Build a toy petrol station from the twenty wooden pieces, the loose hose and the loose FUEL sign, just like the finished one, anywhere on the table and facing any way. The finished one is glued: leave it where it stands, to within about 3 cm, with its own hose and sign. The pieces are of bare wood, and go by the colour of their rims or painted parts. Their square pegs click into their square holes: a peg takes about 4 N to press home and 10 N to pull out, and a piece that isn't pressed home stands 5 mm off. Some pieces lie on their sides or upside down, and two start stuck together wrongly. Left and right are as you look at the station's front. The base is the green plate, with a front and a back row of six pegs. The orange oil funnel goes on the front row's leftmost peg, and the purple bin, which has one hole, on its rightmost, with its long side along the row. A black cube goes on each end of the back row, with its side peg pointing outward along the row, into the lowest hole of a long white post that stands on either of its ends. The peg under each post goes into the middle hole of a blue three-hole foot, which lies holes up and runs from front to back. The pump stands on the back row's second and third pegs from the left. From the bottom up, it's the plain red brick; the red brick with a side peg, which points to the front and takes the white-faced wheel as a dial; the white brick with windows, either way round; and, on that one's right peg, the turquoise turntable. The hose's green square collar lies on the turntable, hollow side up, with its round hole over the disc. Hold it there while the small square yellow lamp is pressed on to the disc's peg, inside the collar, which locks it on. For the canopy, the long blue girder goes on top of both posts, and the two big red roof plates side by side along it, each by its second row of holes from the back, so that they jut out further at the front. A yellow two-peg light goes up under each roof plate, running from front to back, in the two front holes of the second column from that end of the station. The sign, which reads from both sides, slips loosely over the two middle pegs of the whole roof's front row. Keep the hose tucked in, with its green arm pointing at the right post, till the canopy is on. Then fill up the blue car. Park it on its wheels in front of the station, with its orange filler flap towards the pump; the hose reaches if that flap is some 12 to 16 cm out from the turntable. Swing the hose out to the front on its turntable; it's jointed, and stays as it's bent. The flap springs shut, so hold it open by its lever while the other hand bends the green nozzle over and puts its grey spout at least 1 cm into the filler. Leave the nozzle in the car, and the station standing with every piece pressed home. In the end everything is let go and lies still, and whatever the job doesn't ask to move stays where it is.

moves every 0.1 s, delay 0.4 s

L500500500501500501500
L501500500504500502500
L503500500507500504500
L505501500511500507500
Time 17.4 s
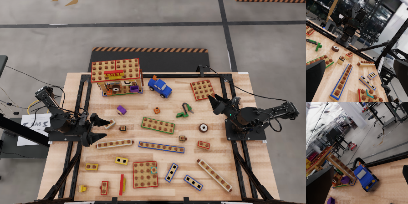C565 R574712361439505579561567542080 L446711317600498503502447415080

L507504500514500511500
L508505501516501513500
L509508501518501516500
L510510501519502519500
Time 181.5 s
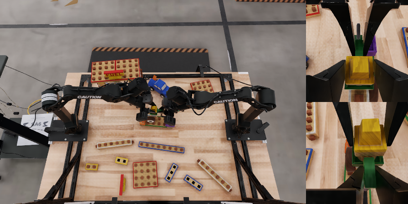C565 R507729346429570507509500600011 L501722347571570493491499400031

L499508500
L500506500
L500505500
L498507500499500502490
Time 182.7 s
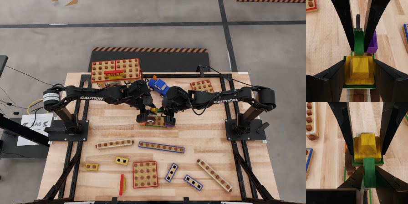C565 R507729346429570507509500600011 L501727346571570492491498400031

L499500500500500501490
L502493500500500499490
L501497500
hold
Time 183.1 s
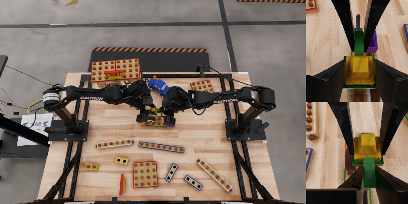C565 R507729346429570507509500600011 L501727346571570492491498400031

hold
hold
L500500500500500500514
L500499500501500499505
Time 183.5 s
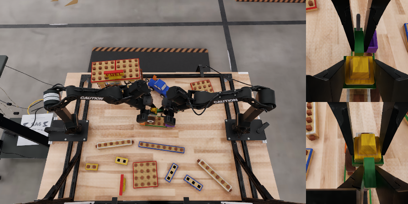C565 R507729346429570507509500600011 L501727346571570492491498400031

hold
hold
hold
hold
hold
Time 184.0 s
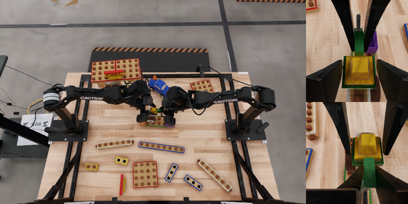C565 R507729346429570507509500600011 L501727346571570493491498400037

L490491501
L480482502499500501500
L473467495499499509521
L471455487500498516521
L482469489500499512513
L495490498500499504500
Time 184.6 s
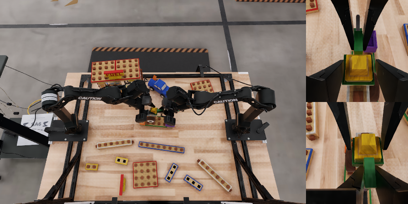C565 R507729346429570507509500600011 L499725347571570493491499400036

L501501501
hold
hold
R500500500500500500514
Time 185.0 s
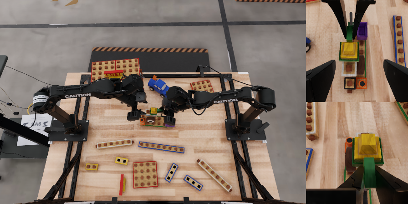C565 R507729346429570507509500600011 L491712344560580494493497400056

R500500500500500500508
R500500500500500500506
hold
hold
hold
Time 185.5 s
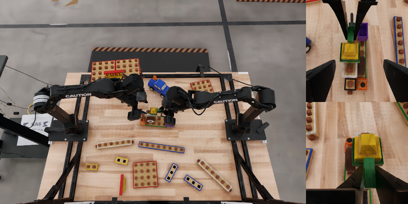C565 R507729346429570507509500600020 L491712344560579494493497400056

hold
R510490499
R520481498
R528472482505494498538
R531469467509488495538
R532467459512484494526
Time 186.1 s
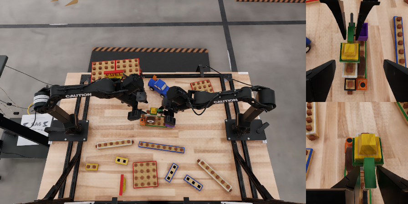C565 R508728346429570507509500600019 L491712344560579494493497400056

R532466461512485494506
R520480477507491497500
R507493492502497499500
hold
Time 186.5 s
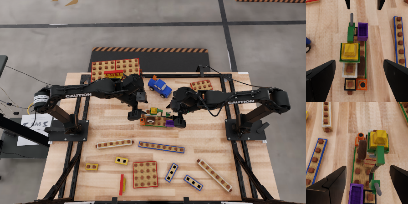C565 R520715335432573504495490599056 L491712344560579494493497400056

hold
hold
hold
L496508493498500504500
